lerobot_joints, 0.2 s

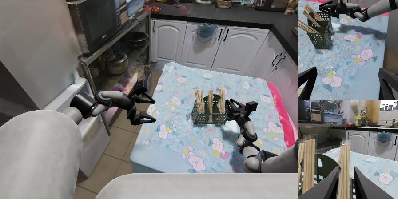R joints -7 9 28 -41 20 -47 -57, 587 -359 171, 95 26 18, 26 -97 2, 21. L joints 2 53 -12 -130 19 17 -64, 432 43 281, 0 -89 -45, -100 0 0, 89. Torso joints 610. Base. Camera 64 58 717, 70 0 -71, 0 -100 0
{"right_j1.pos": -7.3, "right_j2.pos": 9.2, "right_j3.pos": 27.7, "right_j4.pos": -40.8, "right_j5.pos": 20.4, "right_j6.pos": -46.8, "right_j7.pos": -56.5, "right_grip.pos": 23, "left_j1.pos": 1.9, "left_j2.pos": 52.8, "left_j3.pos": -11.7, "left_j4.pos": -130.4, "left_j5.pos": 19.2, "left_j6.pos": 17.1, "left_j7.pos": -64.1, "left_grip.pos": 99, "t1.pos": 609.6, "forward.pos": 0.0, "left.pos": 0.0, "turn_left.pos": 0.0}

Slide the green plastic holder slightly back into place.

{"right_j1.pos": 0.0, "right_j2.pos": 8.8, "right_j3.pos": 29.4, "right_j4.pos": -56.8, "right_j5.pos": 19.8, "right_j6.pos": -39.9, "right_j7.pos": -56.0, "right_grip.pos": 24, "left_j1.pos": 1.9, "left_j2.pos": 52.8, "left_j3.pos": -11.7, "left_j4.pos": -130.4, "left_j5.pos": 19.2, "left_j6.pos": 17.1, "left_j7.pos": -64.1, "left_grip.pos": 99, "t1.pos": 609.6, "forward.pos": 0.0, "left.pos": 0.0, "turn_left.pos": 0.0}
